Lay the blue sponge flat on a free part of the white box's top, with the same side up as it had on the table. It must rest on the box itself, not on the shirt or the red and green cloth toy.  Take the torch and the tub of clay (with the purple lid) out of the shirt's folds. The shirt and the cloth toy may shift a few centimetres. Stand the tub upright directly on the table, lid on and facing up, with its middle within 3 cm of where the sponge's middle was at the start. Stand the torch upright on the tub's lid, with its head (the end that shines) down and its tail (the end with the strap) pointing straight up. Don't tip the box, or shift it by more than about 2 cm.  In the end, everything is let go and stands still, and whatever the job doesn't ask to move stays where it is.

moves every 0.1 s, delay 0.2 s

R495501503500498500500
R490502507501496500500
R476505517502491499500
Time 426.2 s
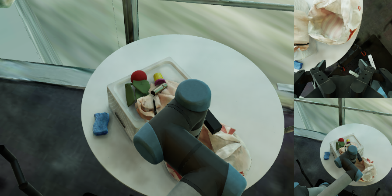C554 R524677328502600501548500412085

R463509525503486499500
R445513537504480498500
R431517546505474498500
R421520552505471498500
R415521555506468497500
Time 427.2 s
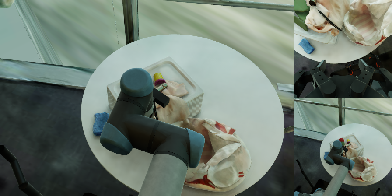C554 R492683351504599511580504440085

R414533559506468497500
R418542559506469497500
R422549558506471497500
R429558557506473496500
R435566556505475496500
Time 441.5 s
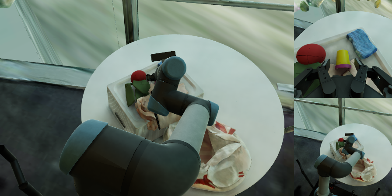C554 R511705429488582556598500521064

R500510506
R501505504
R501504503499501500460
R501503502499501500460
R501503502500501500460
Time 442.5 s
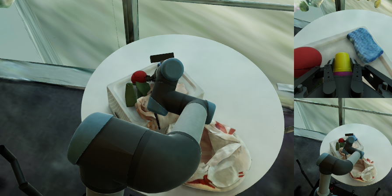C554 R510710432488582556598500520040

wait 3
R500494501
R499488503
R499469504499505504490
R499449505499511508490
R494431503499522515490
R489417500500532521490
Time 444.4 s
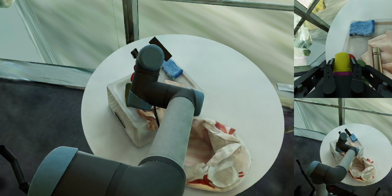C554 R494683425490578562568551447040

R445495469501548539490
R445495469501547539490
R445496469501547540490
R445497469502546540490
R445499470502546541490
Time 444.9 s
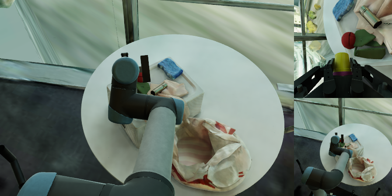C554 R476682416493574566505567426040

R445500470503546541490
R447505471503545541490
R449510471503545541490
R452520473503545542490
R456529475503545542490
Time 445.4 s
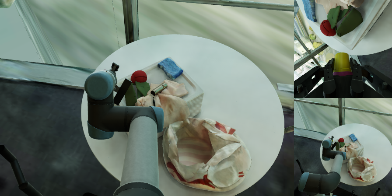C554 R459683407496571570444556439040

R463549479504544542490
R469566483504543542490
R477584487504538537490
R484596490503533533490
R490604493502523523490
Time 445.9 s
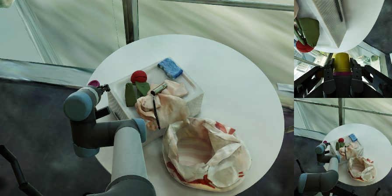C554 R447694400499568574406524477040

R494608495502515515490
R497602497501508508490
R498596497501504504490
R499577498
R499559498
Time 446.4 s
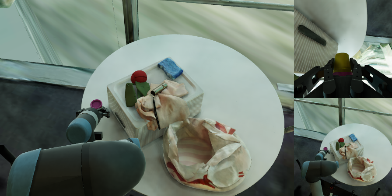C554 R444724398501566575400502500040

R499539498
R499523499
R499512499
R499506500
R499502500
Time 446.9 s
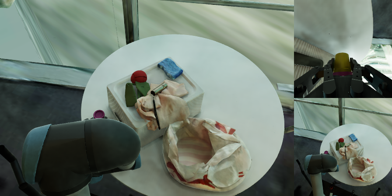C554 R444741398501566575400500501040

hold
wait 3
R500507500
R500515499
R500519499
R500521499
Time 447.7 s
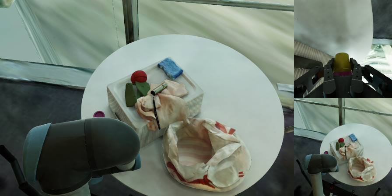C554 R444743398501566575400500501040

R500516500
R500511500
R500506500500500500526
R500503501500500500526
R500501501500500500526
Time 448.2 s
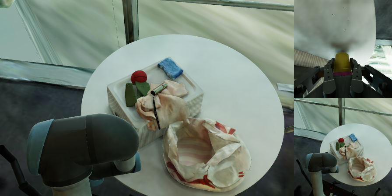C554 R444748397501566575400500501040

R500500501500500500526
R501500501500500500525
R501500500500500500509
hold
hold
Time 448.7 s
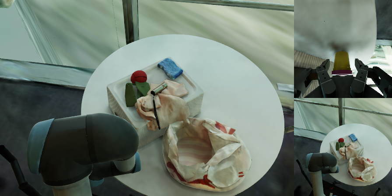C554 R444748397501566575400500501066

R500495496
R500489493
R500472483
R500456474
R500433474499498499500
R500415477499497497500
R500404483495488487500
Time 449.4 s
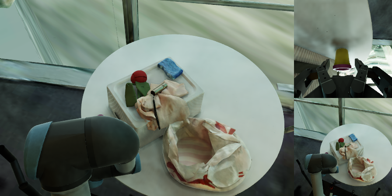C554 R444743395501566575400500501066

R499398489492480477500
R500399492489472468500
R500400494488466462500
R505406496487462459500
R510412498486460458500
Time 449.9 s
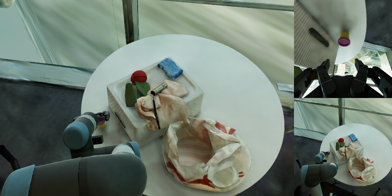C554 R444717391502570571402516487066

R518422501486458458500
R526431504485456459500
R536443507484455460500
R544453510483454462500
R554465513483453463493
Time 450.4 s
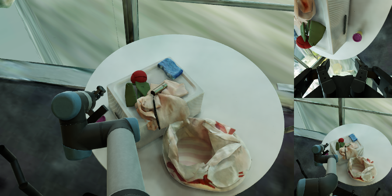C554 R448693391506578562431548446066

R562475515482453465493
R569484517481452466489
R575491519480452467489
R579496520480452468491
R581500521479452468494
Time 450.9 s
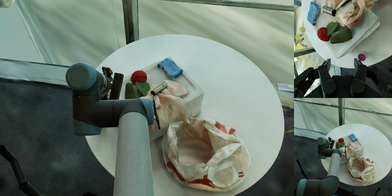C554 R462684395510585552481553417061

R582502521479451468493
R583503522478451468494
R578503520480455470494
R573503519481458473494
R558503515485467478500
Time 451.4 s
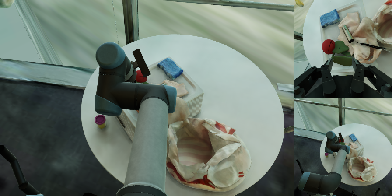C554 R485683401517590540540531414052

R545502512488474483500
R530501507492483489500
R518501504495490493500
R510500502497495497500
R505500501499498498500
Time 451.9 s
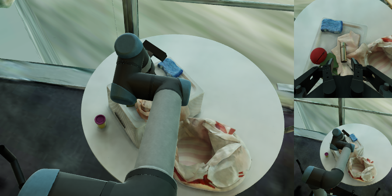C554 R504684406526591533574503433046

R503500500
hold
hold
hold
hold
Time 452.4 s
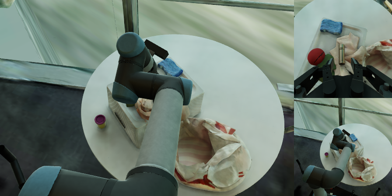C554 R506684407527591532576500435046

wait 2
R500505501
R501509503
R505522508
R508534512
R512546517500499500494
R515556520500499500494
R515554519500499500492
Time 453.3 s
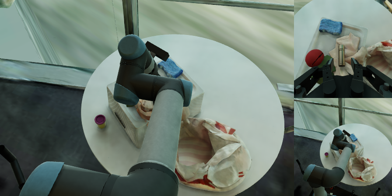C554 R507688408528590533576500435046

R514549517
R511539513
R508531510
R505521507
R503513504
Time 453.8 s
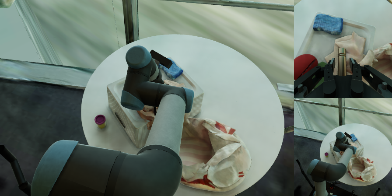C554 R511703414528590533576500436038

R501507502
R500504501
R500503500500500500462
R499503500500500500462
R499503500500500500462
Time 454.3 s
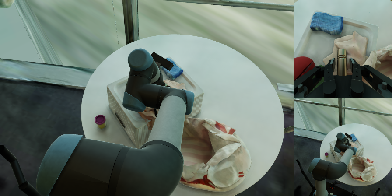C554 R512706415528590533577500436038

R499502500
R499502500499500500473
R499501500499500500476
R499500500499500500476
R500499500500500500476
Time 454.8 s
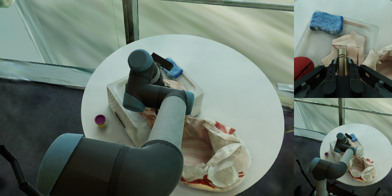C554 R512707415528590533576500436024

hold
hold
hold
hold
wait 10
R500494500
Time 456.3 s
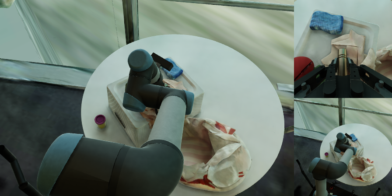C554 R512707415528590533577500436024

R500488500
R500470500502504503490
R500453500504508505490
R494434499509517510490
R489419498513526514490
R476425495517534520490
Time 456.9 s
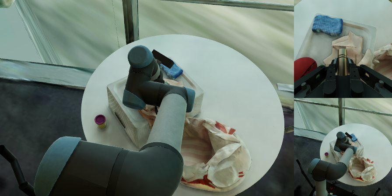C554 R512701415527590533575502434024

R464434491520540524490
R452452488521543527490
R442467486522545529490
R436480484522546530490
R433489483521546531490
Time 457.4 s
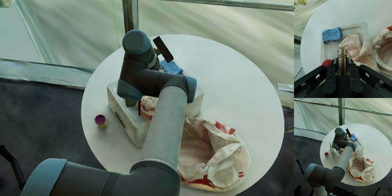C554 R504681413522589540545528415024

R431494482520546533490
R430497482520545534490
R430499482519544535490
R429500482518544536490
R429502482517543538490
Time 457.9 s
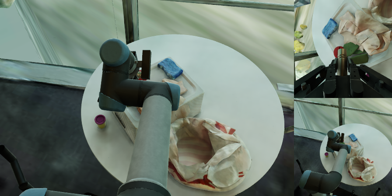C554 R485677408515585551489553416024

R429503481517542539490
R431508482516542540490
R433512482516541541490
R437525483515541541490
R440537484515540542490
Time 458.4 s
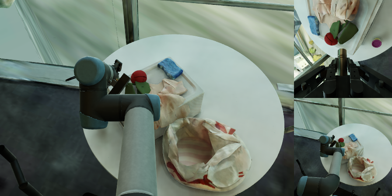C554 R464677403508579561435551443024

R451560487513537540490
R461579489512534538490
R473594492510529533490
R481603493508524529490
R489601495505517521490
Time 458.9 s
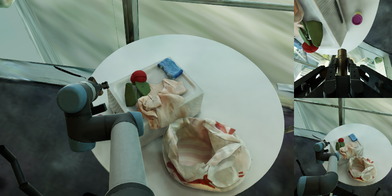C554 R448689399503571570404522482024

R493595495503511514490
R496577496501507509490
R498561497500504505490
R499541497
R499526498
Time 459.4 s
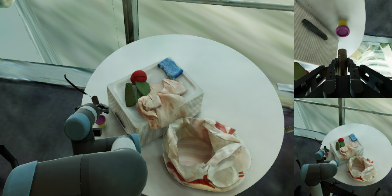C554 R444716398501567574400502500024

R499516498
R499510499
R499507499
R499506499
R499505499
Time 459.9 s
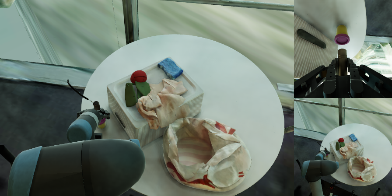C554 R444724398501567574400500502024

R499504499
R499502499
hold
hold
hold
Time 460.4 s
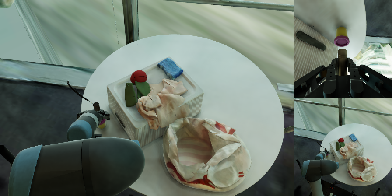C554 R444725398501567574400500502024

hold
R501503500
R501508500
R501514500
R501519499
R501519500
R501516500
R501511500
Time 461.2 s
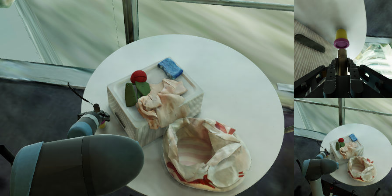C554 R444728397501567574400500502024

R501507500
R501504500
R501502500
hold
hold
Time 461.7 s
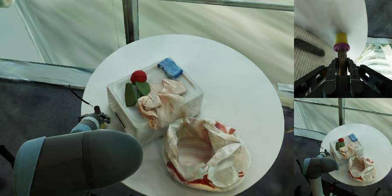C554 R444731397501567574400500502024

R501500500500500500531
R501499500500500500531
R500499500500500500531
R500499500500500500531
R500495496500500500527
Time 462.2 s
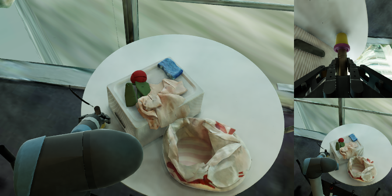C554 R444731397501567574400500502026

R500491491500500500512
R499478477
R499467465
R498457455
R498451448
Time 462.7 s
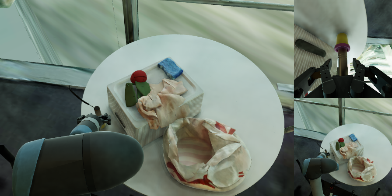C554 R444730395501568574400500502055

R498457454
R498464461
R498476473
R499485483
R499491491
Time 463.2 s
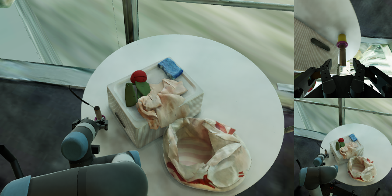C554 R444718382501568574400500502055

R499495495
R499496498
R498497499
R498498499
hold
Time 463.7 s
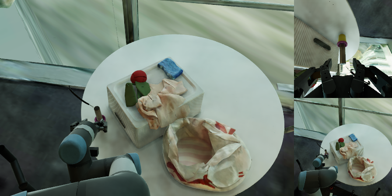C554 R444715379501568574400500502055

hold
hold
hold
hold
hold
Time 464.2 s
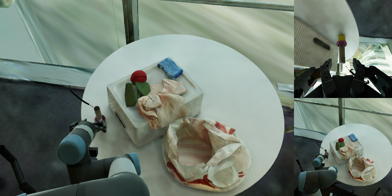C554 R444715379501567574400500502055

hold
hold
hold
hold
hold
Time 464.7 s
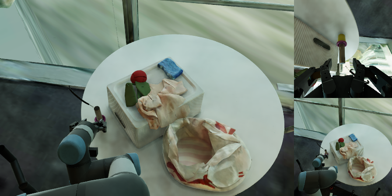C554 R444715379501567574400500502055

hold
hold
hold
hold
hold
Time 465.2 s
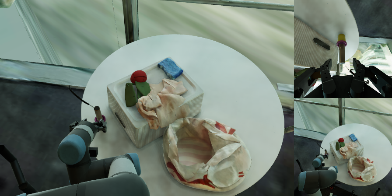C554 R444714379501567574400500502055

done
